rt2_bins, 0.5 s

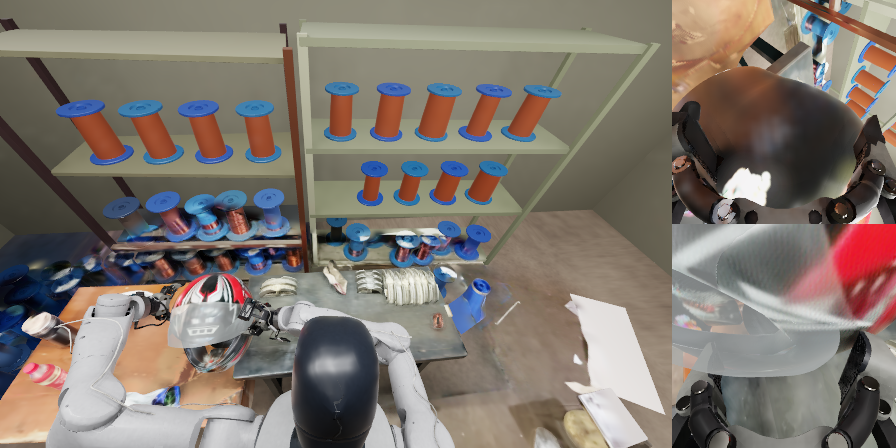R 345 321 195, 14 89 -43, 99 -14 3, 104. L 406 598 193, 59 -26 -76, 77 -10 63, 118. Camera -47 -3 1123, 70 1 -71, 5 -100 3

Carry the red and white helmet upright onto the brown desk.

0 117 181 121 127 127 131 43 113 182 120 125 126 131 11
